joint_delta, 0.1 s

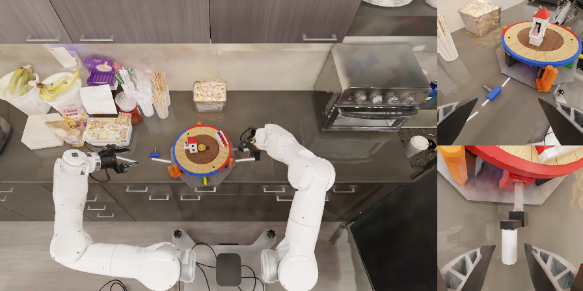R joints -144 79 108 -78 75 -2 32, 567 -109 71, 31 25 -92, 93 13 34, 34. L joints -26 -6 30 -70 -59 12 -70, 468 423 173, 49 -62 -61, -79 -62 -1, 77. Camera -111 26 1234, 51 1 -86, 1 -100 -1

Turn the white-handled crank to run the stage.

R500499501500501498500495 L500500500500500500500501
